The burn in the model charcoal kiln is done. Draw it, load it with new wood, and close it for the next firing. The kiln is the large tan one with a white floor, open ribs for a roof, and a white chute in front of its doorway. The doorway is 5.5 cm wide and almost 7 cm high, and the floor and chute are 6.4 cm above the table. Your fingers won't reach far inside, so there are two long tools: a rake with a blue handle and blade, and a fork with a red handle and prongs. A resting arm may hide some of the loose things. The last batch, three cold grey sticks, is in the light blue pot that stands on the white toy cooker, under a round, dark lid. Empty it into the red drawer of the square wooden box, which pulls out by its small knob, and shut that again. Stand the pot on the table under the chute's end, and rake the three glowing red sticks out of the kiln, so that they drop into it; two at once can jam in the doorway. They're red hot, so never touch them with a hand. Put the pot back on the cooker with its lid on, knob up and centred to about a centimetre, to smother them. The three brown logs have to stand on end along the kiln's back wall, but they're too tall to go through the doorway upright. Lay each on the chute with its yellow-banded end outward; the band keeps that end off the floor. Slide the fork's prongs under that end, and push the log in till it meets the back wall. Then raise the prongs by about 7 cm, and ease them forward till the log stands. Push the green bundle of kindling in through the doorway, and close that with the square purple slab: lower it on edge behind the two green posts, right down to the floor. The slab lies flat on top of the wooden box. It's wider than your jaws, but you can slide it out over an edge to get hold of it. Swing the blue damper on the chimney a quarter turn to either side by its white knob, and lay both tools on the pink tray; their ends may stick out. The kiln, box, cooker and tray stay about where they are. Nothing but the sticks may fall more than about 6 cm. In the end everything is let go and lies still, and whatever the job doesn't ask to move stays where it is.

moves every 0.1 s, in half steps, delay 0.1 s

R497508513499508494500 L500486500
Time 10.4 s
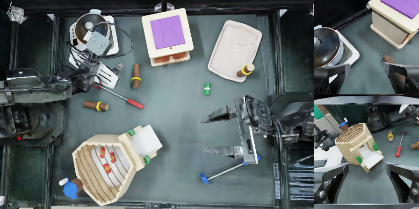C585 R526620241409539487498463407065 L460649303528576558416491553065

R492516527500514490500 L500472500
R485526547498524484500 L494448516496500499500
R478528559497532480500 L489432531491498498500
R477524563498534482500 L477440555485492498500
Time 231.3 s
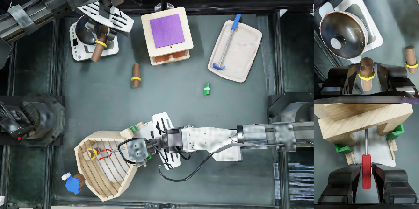C585 R495653234461591490524500403015 L453643316468594488410473535025

R569482530505504486490
R549482525504504491490
R551482524504504491490 L508500490
R562482526504504491490 L513502478500502500490
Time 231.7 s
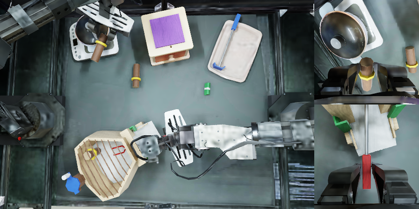C585 R506654237469595492524500403015 L453643316468594488410473534025

R562482526504504491490 L515502476
R564482527503504495490 L524502457500506500490
R573484527501502498490 L535502442500508500490
R566480527502502500490 L537498439500510500490
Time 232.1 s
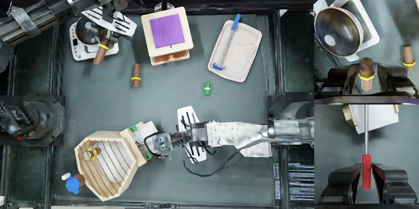C585 R520654240477597494524500403015 L457644311467594488410473535025

R562480526 L539494433500510498490
R564482525500502500490 L542494428500510498490
R566484525500502498490 L543492425500510498490
R562482516500500500490 L545490423500510498490
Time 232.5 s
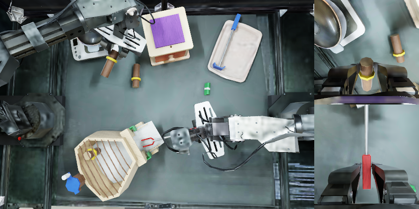C585 R530653243478598495524500403015 L463645302466594489412473539025

R557478505 L547488423500510498490
R555476497500498502490 L545488425501510498490
R551480471500492500490 L548488426501510498490
R544482446500486500490 L548490426500510500490
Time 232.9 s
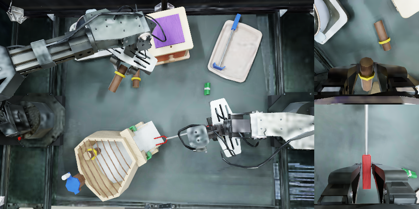C585 R540651244479598495525500403015 L470644289466594491414473544025

R542486428500484500490 L548490426500510500490
R527490450500490500490 L533494449500508500490
R527488452500490500490 L533494449500508500490
R532486445500488500490 L538494443500506500490
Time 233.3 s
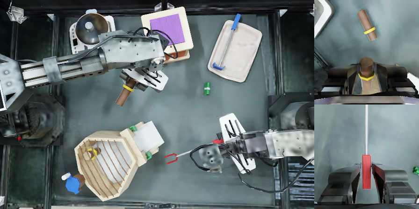C585 R546649234481598493534500406015 L477642279466594493417473548025

R539486431500484500490 L543492432498508500490
R527488450500488502490 L534492444498508499490
R526490454500488502490 L533494442500508500490
R528492454502490500490 L539494439500508500490
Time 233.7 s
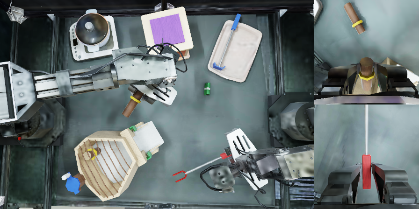C585 R551648224482598491541499409015 L483642270466594494418473551025

R531492443502486500490 L544492429500510500490
R527492450500488500490 L546498421500512498490
R518490465500492500490 L546506421500512498490
R512490474499496502490 L544510427500512500490
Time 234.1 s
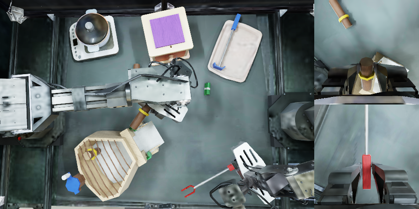C585 R557648215484598491548500412015 L490642259465594496421473555025

R504492484 L527506450500508500490
R500490492 L517518467
R495492497 L513526478500504498490
R496492499 L512532483
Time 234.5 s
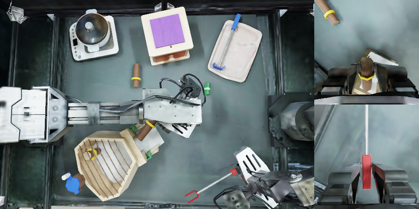C585 R558648213484598490550500413015 L495645251465594498424473558025

R496492499 L509528479500506498490
R496492499 L507522480
R496492499 L502516483
R496492499 L497514488
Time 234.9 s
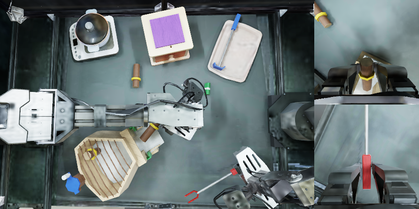C585 R558648213484598490550500413015 L497650250466594498424474559025

R496494499 L498514492
R498496499 L496516493
R498496499 L496518491
R498496499 L496518491
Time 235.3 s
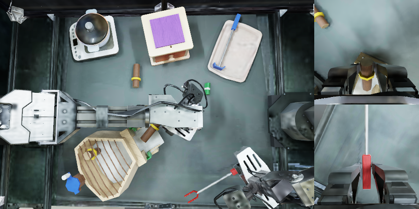C585 R558647213483598490549500413015 L497652249466594498424474560025

R498496499 L496512493
L494506493
R498498499 L494504491
R498498499 L496502493
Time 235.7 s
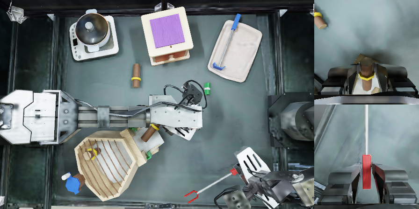C585 R558647213483598490549500413015 L497654249466594498424474559025

L496500493
L496498493
L496500493
L496500493
L499498494
L497500495
L497500497
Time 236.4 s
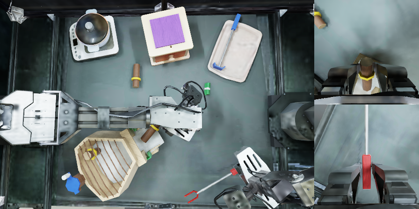C585 R558647213483598490549500413015 L497654249466594498424474560025

hold
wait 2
L491500490
L483502480498502500490
L476500469
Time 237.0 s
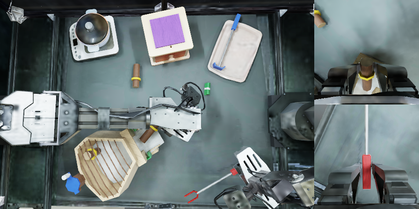C585 R558647213483598490549500413015 L495656248464593498425472561025

L473492465
L471492468
L472496470
L481504480501500498490
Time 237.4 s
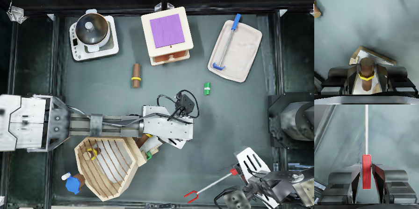C585 R558647213483598490549500413015 L490657242464593498426472561025

L489514488
L494512493
L497510495
L497510495
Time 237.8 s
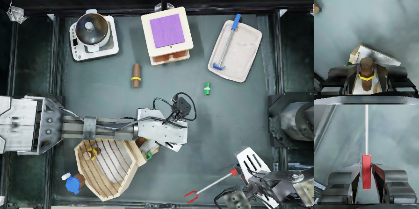C585 R558647213483598490549500413015 L489657241465594498426474562025

L497510495
L497510495501498504516
L497512495501498504516
L495512495501500504514
L497506495
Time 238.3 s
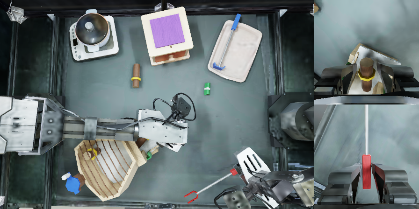C585 R558647213483598490549500413015 L489658241465594499426473561039

L498504499
L500506498
L500506498
L507488504
L515472511500498500500
L520450516499506496500
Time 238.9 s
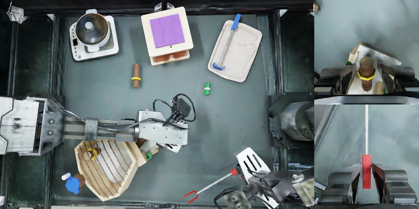C585 R558647213483598490549500413015 L489657241464593499426472562040

L523438519497512495500
L517442518494524491500
L510448516491532490500
L506458515491538488506
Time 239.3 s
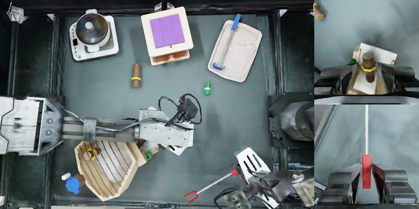C585 R558647213483598490549500413015 L491649242465594501436476573040

L504460516490538486506
L501470520490538486500
L496478524491538488500
L495488528491540488500
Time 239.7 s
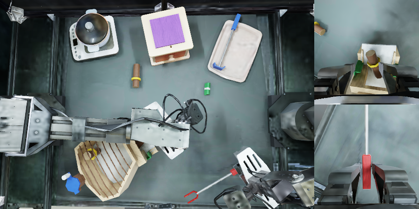C585 R558647213483598490549500413015 L491645244471596502453484587045

L494492532491540488500
L495498536491538488500
L493500539491536488500
L491502539489538488500
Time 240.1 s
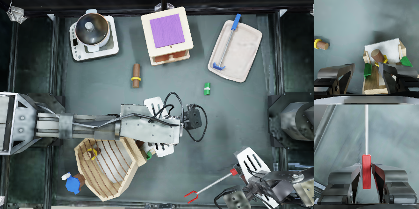C585 R558647213483598490549500413015 L490646249478597503481492598045

L491504539489538488500
L491504539491538488500
L491504539491538488500
L491504539491538488500
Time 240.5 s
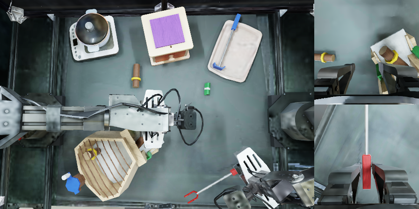C585 R558647213483598490549500413015 L488648254483599502504498600045

L491504537489538488500
L491506537489536488500
L493506537489536488500
L492506535489538490500
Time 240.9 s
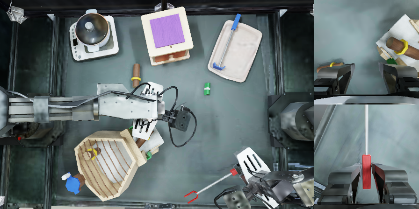C585 R558647213483598490549500413015 L486650259489599500530503595045

L492506535489538490500
L490508535489538488500
L490508535489538488500
L490508535489536488500
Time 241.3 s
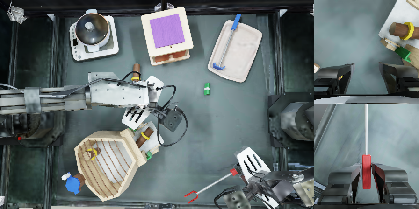C585 R558647213483598490549500413015 L484652265493600496554507584045

L490508535489536490500
L490508533487538491500
L490508533487538491500
L490508535487536491500
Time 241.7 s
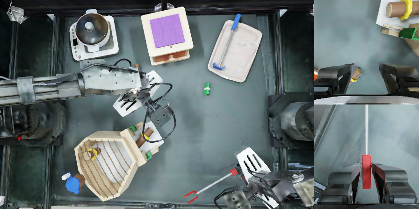C585 R558647213483598490549500413015 L482654271496599490577509563045

L490508533487536489500
L490506533487536489500
L490506533489536488500
L490506533489536490500
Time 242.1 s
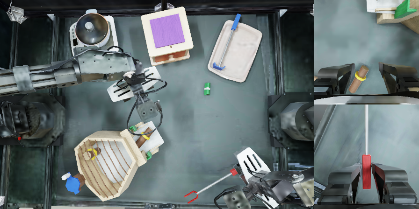C585 R558647213483598490549500413015 L481655275498599485590508543045

L488504534487536491500
L488504534487536491500
L486506534488536493500
L487510532488536493500
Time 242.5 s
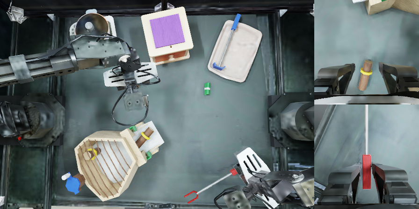C585 R558647213483598490549500413015 L479655282500598480599503515045

L488512528488532495500
L491512523489522497500
L496514516493512498500
L502516510495504497500
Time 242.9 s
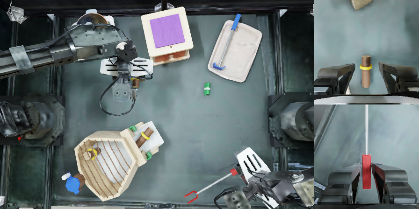C585 R558647213483598490549500413015 L476657285498597475600501497045

L503518505
L501522506496500499500
L497524505
L495520505
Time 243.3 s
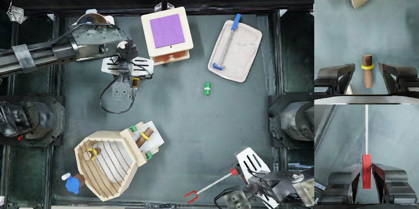C585 R558647213483598490549500413015 L477659286499597475600499495045

L497514503
L496510501
L496510501
L496510501
L497508503
L497508503
L497508503
L496508501
L498508500
L497508503
L497508503
L497508503
L497508503
L497508503
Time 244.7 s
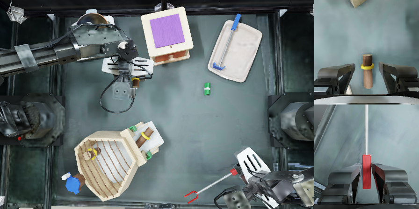C585 R558647213483598490549500413015 L477660286499597475600499495045

L498506500
hold
hold
hold
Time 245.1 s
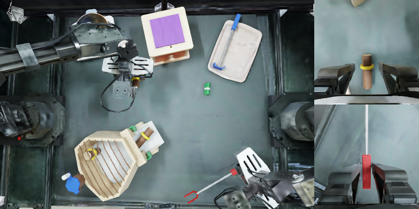C585 R558647213483598490549500413015 L477661286499597474600500496045

L500516498
L500530498500502500500
L499540496
L499538496
L501534496
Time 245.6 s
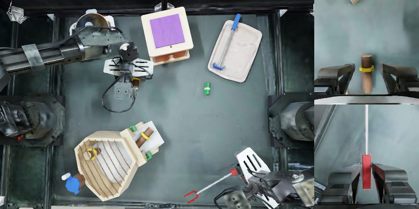C585 R558647213483598490549500413015 L477665286499597474600500496045

L501526494
L501520494500502500500
L501518496
L501520494
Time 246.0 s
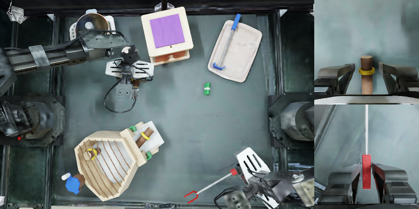C585 R558647213483598490549500413015 L477670286499597474600500496045

L501520494500504502500
L502518493
L502512493
L502506493
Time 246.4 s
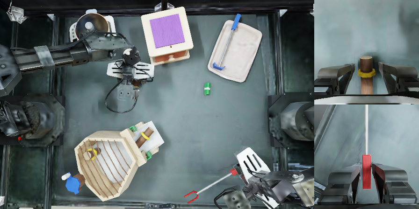C585 R558647213483598490549500413015 L477673286498596474600500496045

L502502493
L502500493
L502500493
L502500491
L502500493
L502500493
L502500493
L502500493
L502500493
L501500494
L501500496
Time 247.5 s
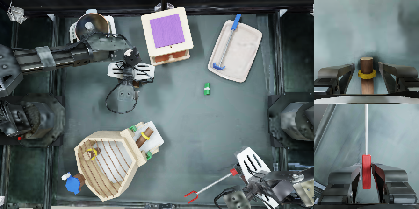C585 R558647212483598490549500413015 L477673285498597474600500495045

hold
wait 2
R493500512502498500490 L501504498500500498500
R488502526502496500490 L501508498
R476504551501494498490 L501506498498500499460
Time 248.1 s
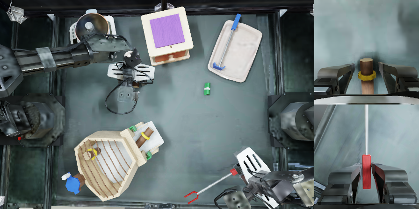C585 R558647213483598490551500414015 L477673285498597474600500494045

R466504572500496498490 L501504498498500499460
R474504560 L500504500498500500468
R474506560500498498490 L503486503500498498478
R472506562501494498490 L503470503501498498478
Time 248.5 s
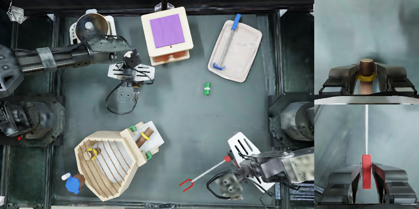C585 R553647224484598490555500416015 L477674285499596474600499493023

R467508574501494498490 L508456506501498498478
R464508579501496498490 L506456507501490498490
R464508579501496498490 L502460508501480498490
R467508576499496496490 L500464508501476498490
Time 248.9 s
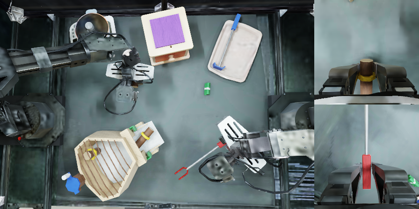C585 R548648235484598490559502419015 L477670284498596473600500496023

R466506578499494496490 L498470507501472498490
R466506578499494496490 L495478505500468498490
R467508576499496496490 L495484505500466498490
R467508576500496498490 L496484507501466498490
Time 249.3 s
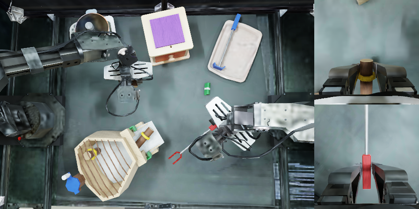C585 R542649248486599490563501422015 L476667284502596473599501511023

R465506577500494498490 L494484508501466498490
R467506576500494498490 L494484508501466498490
R470508578499494496490 L494484508500466498490
R468506580500494498490 L496482509500466498490
